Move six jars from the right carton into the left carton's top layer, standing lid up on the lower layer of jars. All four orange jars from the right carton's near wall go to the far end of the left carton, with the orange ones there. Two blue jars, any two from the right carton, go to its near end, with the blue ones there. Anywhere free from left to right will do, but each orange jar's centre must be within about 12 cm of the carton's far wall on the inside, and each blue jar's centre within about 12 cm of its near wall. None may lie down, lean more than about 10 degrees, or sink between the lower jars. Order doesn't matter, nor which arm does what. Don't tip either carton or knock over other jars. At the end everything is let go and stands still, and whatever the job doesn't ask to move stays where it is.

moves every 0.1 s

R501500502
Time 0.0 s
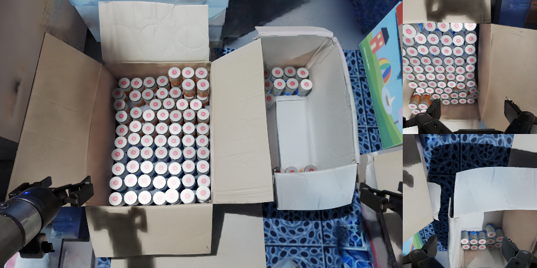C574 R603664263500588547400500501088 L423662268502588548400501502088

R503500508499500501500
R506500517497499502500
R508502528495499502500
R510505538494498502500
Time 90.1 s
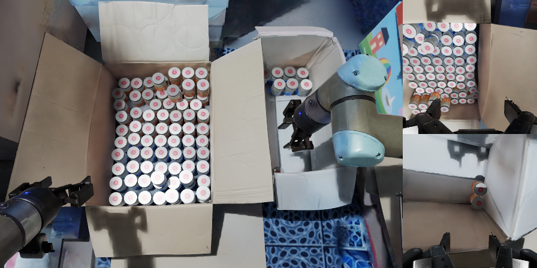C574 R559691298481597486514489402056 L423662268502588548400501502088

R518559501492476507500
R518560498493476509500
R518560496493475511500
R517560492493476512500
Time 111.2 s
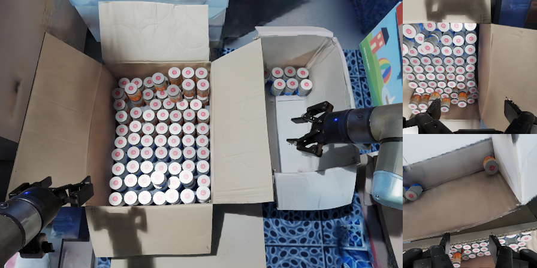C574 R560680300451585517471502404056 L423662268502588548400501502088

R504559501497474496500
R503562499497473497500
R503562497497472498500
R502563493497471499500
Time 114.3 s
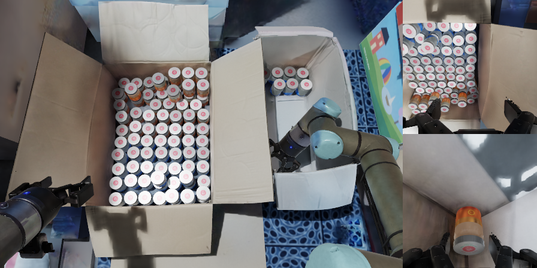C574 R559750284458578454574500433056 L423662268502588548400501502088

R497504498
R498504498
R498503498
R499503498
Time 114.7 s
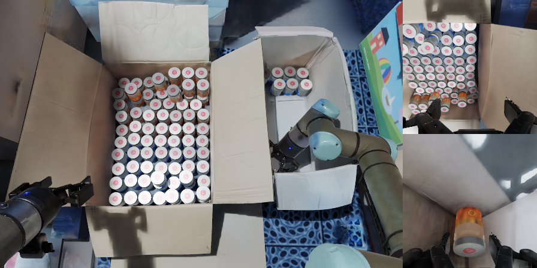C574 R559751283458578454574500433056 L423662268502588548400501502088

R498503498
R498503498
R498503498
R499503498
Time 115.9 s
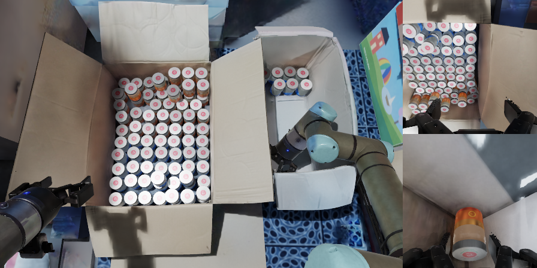C574 R557753282458578454574500433051 L423662268502588548400501502088

R500501500500500500460
R500501500500500500460
R500501500500500500460
R500501500500500500460
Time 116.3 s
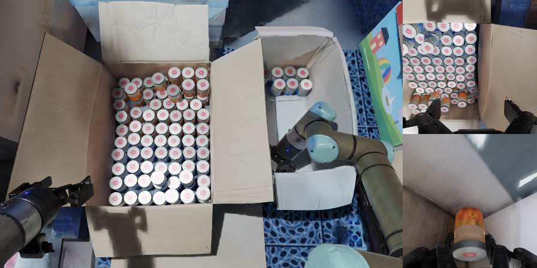C574 R557753282458578454574500433046 L423662268502588548400501502088

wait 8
R502496502
R505491504
R505491504
R505489505
R506488506
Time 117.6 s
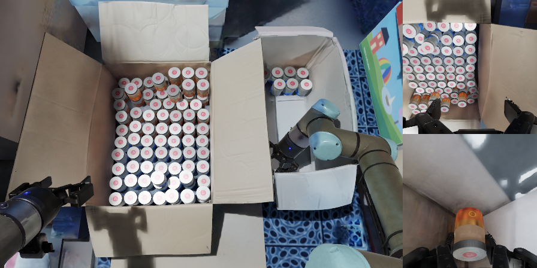C574 R559750284458578453574500433046 L423662268502588548400501502088

R508485508
R506490505
R502494503
R500498501
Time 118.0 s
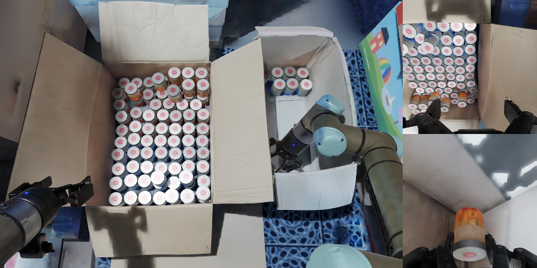C574 R561747285458578453574500433046 L423662268502588548400501502088

hold
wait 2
R501494505500502499490
R503479518501507498490
R507457536502513496490
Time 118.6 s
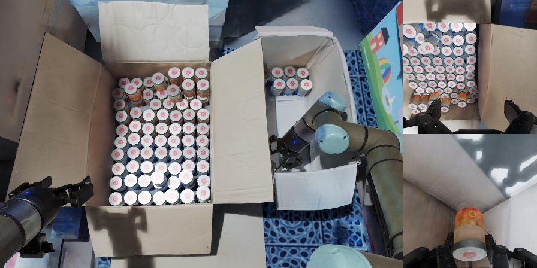C574 R561743289457579456570499429046 L423662268502588548400501502088

R510434552503520494490
R512414559503525493490
R512397560503529494490
R512385553503530496490
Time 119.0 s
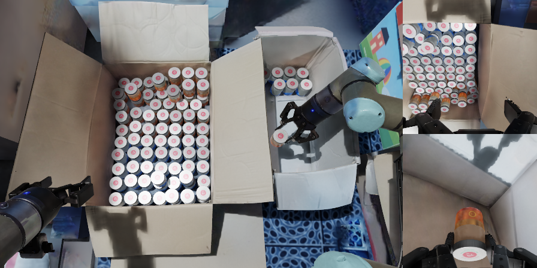C574 R566711310452584474545497411046 L423662268502588548400501502088

R510379544502531497490
R508380531502530498490
R505388520502528499490
R503403509502523501490
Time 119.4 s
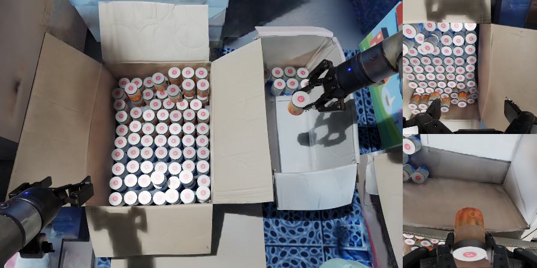C574 R568668321448585494509499400046 L423662268502588548400501502088

R501425503501518501490
R500453499500511501490
R500480499500505500490
R500495500
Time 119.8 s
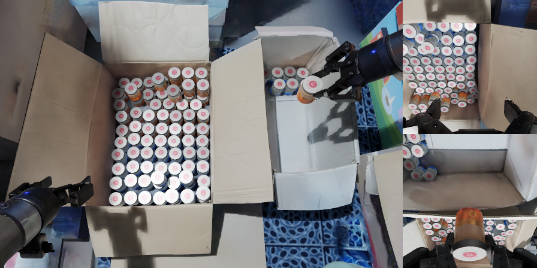C574 R568652321447585502496500400046 L423662268502588548400501502088

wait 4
R499501501
R493504505500502499490
R483509510500503498490
R472515515499504497490
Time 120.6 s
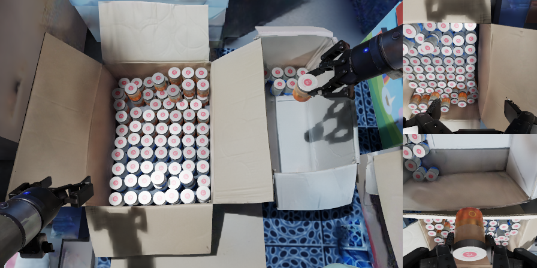C574 R565654323448585503494500400046 L423662268502588548400501502088

R463518519499505497490
R454522522499507497490
R445524523500508497490
R436526521501509497490
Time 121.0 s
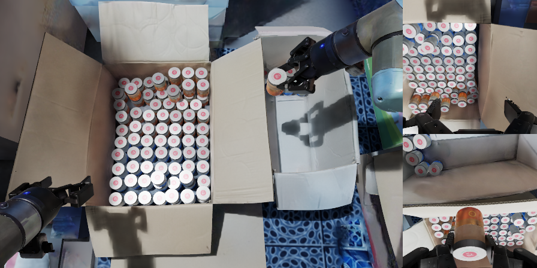C574 R547662332452587507485500401046 L423662268502588548400501502088

R429526519501509498490
R422526515502510499490
R417525511502511500490
R414524505502511502490
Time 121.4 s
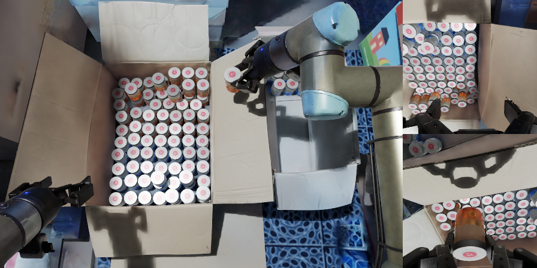C574 R519670337455588516472503404046 L423662268502588548400501502088

R414522499502511504490
R415520493502510505490
R418518487502510506490
R423516483501509506490
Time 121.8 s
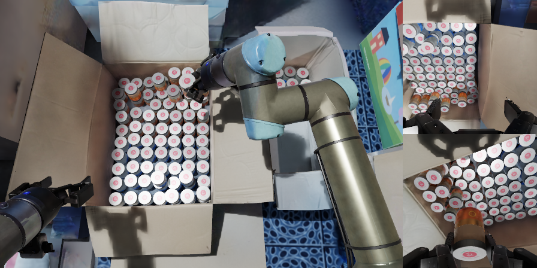C574 R491676336452585524461504408046 L423662268502588548400501502088

R431513481501508507490
R440511481500507506490
R452509482500505506490
R464507485500504504490
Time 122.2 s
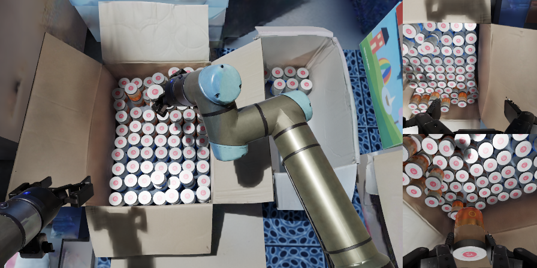C574 R467680328447580529452501412046 L423662268502588548400501502088

R479504490500502503490
R490502496
R498502499
hold
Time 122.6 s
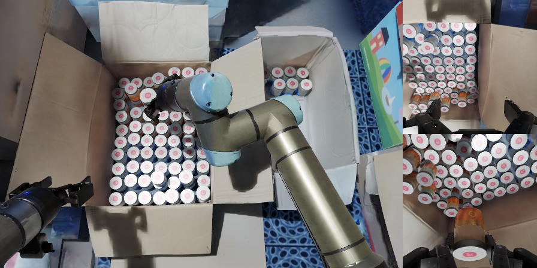C574 R463681327446579530451500413046 L423662268502588548400501502088

hold
hold
R499504503500502499490
R497514510499506498490
R493528521498512497490
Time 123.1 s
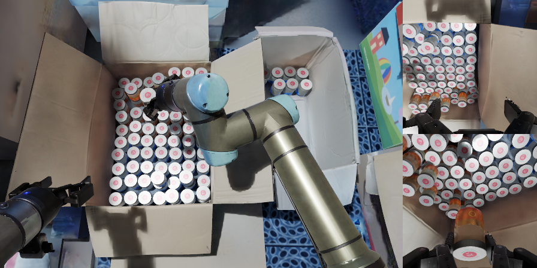C574 R462684329449580532447500415046 L423662268502588548400501502088

R490541531497518497490
R487552538497524497490
R486559540498528497490
R484563539500530498490
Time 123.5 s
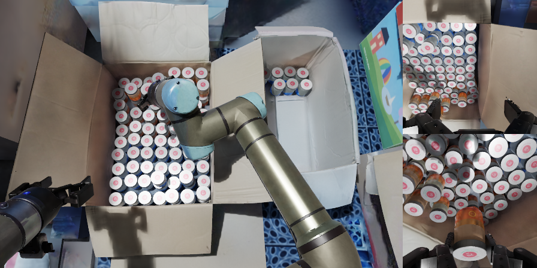C574 R458703342463583543424500435046 L423662268502588548400501502088

R484562536502530499490
R485560532503529501490
R487554526504527502490
R489547519504523503490
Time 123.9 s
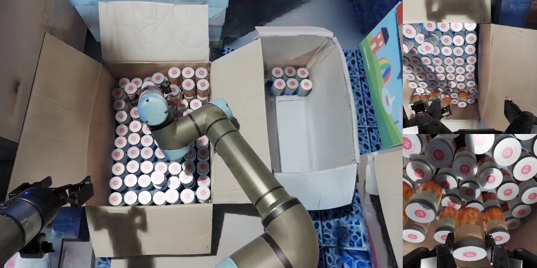C574 R452724353480580556406501466046 L423662268502588548400501502088

R491535513504518502490
R495522508503512502490
R498509504502505501490
R500503501
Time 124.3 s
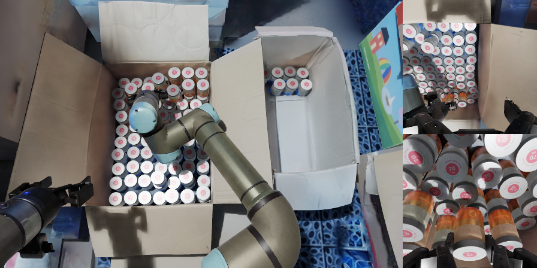C574 R451732356487578561402500479046 L423662268502588548400501502088

hold
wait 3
R500502501
R500503501
R500505502
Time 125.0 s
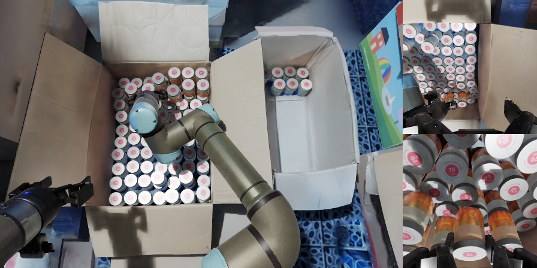C574 R451733356486578561402500479046 L423662268502588548400501502088

R500504502
R500504502
R500503501
R500503501
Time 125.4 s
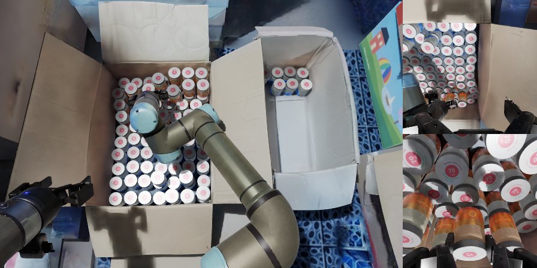C574 R451734356486578561402500479046 L423662268502588548400501502088

R500503501
R500503501
R500502501
R500502501
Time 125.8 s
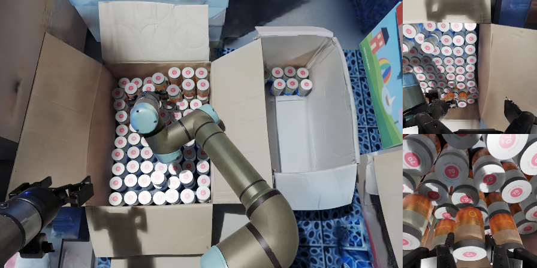C574 R451735356487578561402500479046 L423662268502588548400501502088

R499502501
R499503502
R499503502
R500503501
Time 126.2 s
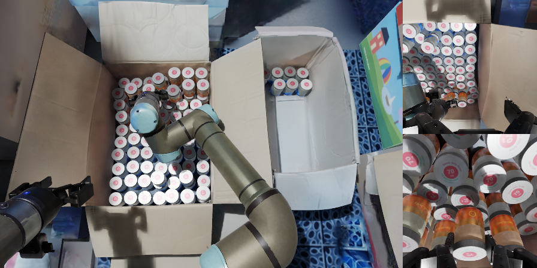C574 R450736357487578561402500479046 L423662268502588548400501502088

R500502501
R500502501
R500502501
hold
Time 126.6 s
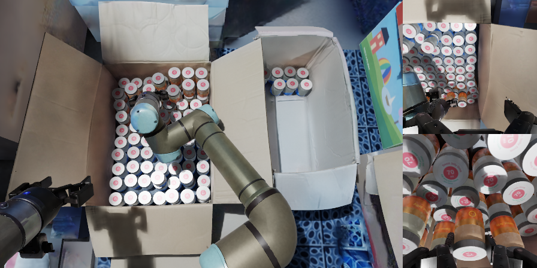C574 R450736357487578561402500479046 L423662268502588548400501502088

hold
hold
R500500500500500500514
R500500500500500500510
R500500500500500500511
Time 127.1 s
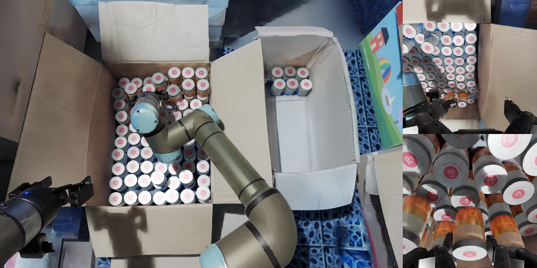C574 R450736357487578561402500479053 L423662268502588548400501502088

R500500500500500500507
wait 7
R501495497
R502491493
R502487490
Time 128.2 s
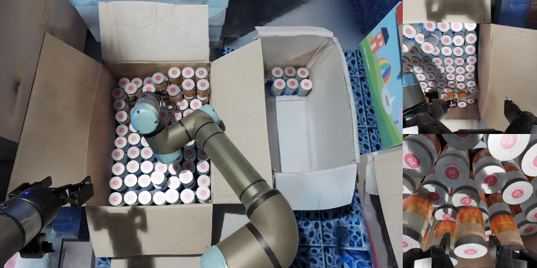C574 R451735356486578561402500479056 L423662268502588548400501502088

R502486489
R502486489
R501490492
R501490492500500500532
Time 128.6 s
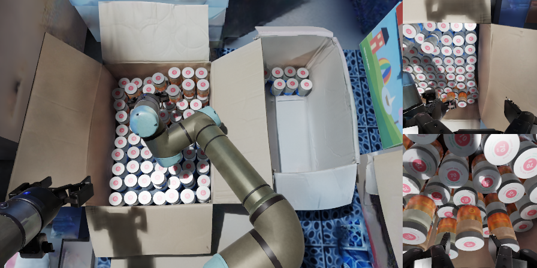C574 R451731353486578561402500479056 L423662268502588548400501502088

R501489491500500500532
R502485489500501500531
R502486489500501500519
R502489491500500500507
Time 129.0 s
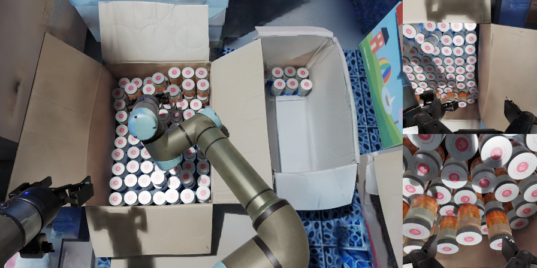C574 R452726349487578561402500479088 L423662268502588548400501502088

R502489491
R502488491
R502486489
R502486489
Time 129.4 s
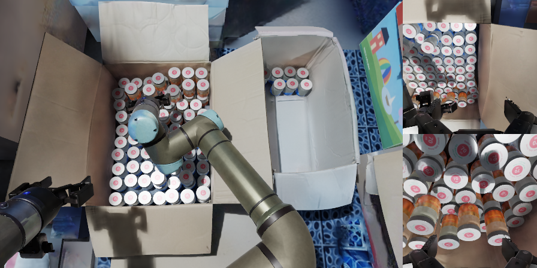C574 R453722346486578561402500479087 L423662268502588548400501502088

R502486489
R502488490
R501493493
R500497497
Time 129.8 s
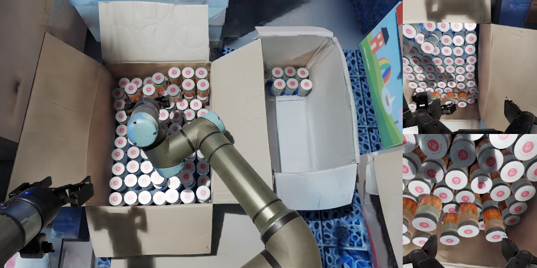C574 R453719344486578561402500479087 L423662268502588548400501502088

hold
hold
hold
hold
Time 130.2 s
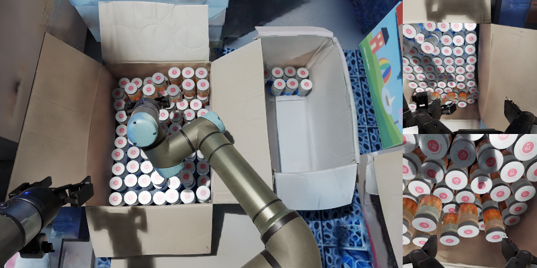C574 R453719343487578561402500479087 L423662268502588548400501502088

hold
hold
hold
hold
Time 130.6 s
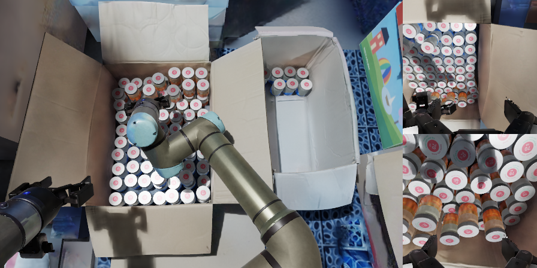C574 R453719343487578561402500479087 L423662268502588548400501502088

hold
hold
hold
hold
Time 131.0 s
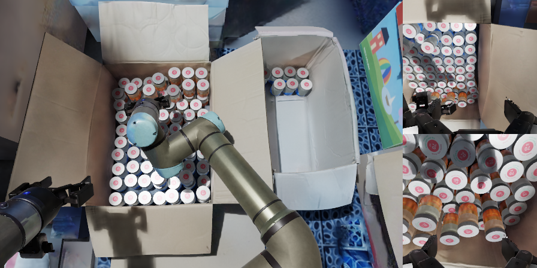C574 R453719343487578561402500479087 L423662268502588548400501502088

done
